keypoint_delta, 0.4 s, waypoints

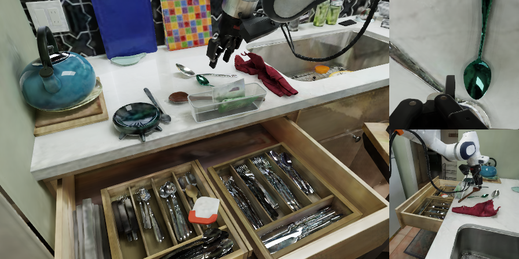R 75 340 760, -21 95 21, -72 0 -70, 59. Camera 442, -1 63 78, 100 1 0

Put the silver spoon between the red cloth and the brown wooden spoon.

R481586512488502473526502510
